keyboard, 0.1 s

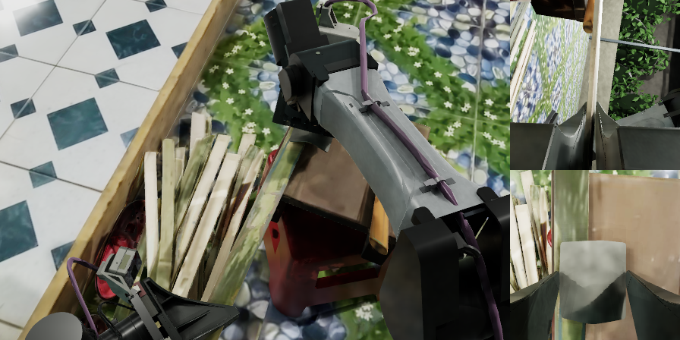R 98 564 434, 25 79 56, 94 -5 -35, 65. L -37 563 136, 80 9 59, 2 -99 12, 6. Camera 602, 0 85 52, 100 0 0

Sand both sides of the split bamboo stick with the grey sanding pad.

R> a2 f2 w7 x13 L> r2 w1 i1 j1 x6
